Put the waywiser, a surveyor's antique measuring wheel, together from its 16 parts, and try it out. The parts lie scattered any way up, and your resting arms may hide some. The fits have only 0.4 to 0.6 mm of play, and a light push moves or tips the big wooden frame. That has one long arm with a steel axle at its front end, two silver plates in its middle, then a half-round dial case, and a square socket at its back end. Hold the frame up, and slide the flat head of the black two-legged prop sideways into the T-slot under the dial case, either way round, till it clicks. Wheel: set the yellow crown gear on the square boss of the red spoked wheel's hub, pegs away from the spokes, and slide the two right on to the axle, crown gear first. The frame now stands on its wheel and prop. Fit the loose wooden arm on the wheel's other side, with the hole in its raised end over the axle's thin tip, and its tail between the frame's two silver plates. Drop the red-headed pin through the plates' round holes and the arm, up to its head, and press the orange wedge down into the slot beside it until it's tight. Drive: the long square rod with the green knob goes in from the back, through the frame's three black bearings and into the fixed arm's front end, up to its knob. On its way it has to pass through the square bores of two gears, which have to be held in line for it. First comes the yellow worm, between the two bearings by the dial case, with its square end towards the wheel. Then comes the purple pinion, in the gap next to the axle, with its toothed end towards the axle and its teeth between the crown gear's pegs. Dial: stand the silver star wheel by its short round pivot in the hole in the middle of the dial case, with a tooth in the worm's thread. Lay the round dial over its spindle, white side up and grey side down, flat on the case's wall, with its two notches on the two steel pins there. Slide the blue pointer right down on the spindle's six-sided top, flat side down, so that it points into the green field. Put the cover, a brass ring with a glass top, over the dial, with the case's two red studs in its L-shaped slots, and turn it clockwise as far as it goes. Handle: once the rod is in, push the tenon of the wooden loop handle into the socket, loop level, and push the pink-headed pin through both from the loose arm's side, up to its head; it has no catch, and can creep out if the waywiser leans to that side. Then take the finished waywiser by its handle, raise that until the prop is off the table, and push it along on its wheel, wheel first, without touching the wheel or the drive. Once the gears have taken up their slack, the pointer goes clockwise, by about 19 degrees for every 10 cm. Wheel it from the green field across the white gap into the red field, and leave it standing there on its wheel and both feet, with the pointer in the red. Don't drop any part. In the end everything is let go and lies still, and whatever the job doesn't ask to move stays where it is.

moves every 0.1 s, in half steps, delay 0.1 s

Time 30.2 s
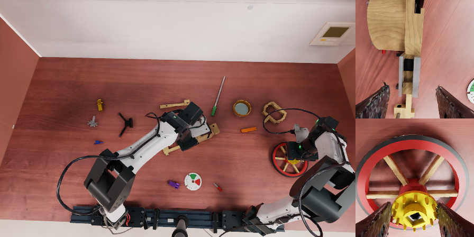C568 R615724294504600497599496491051 L506712310524596510540500408051

R490504521510494514490
R490502521507494509490
R489502516507496509490
R489502516507496509490
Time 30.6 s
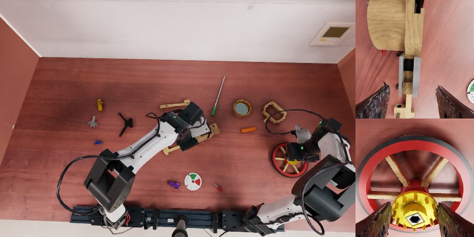C568 R615724294501600498600499492051 L506712310524596510540500408051

R489502516507496509490
R489502516505498509490
R489502516505498509490
R489502516505498507490
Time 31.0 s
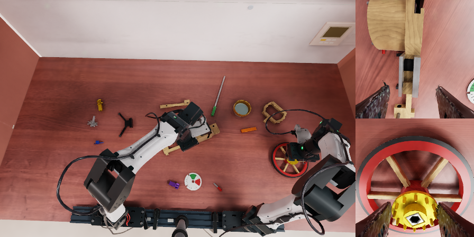C568 R615724294500600498600500493051 L506712310524596510540500408051

R489502514505498507490
R492502511505498505490
R492502509505500505490
R493502505
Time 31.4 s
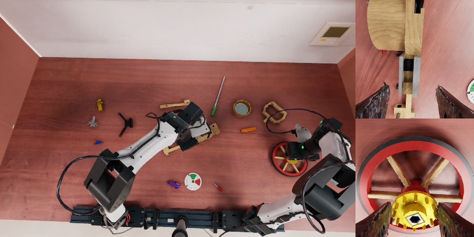C568 R615724295498600499600501493051 L506712310524596510540500408051

R493502503
R493502503
R495502503
R495502503
R495502503
R495502503
R495502503
R496502501
R496502501
R495502503
R496502501 L496514510498502498500
R496502501 L495524517497502495500
R496502501 L495526515497502495500
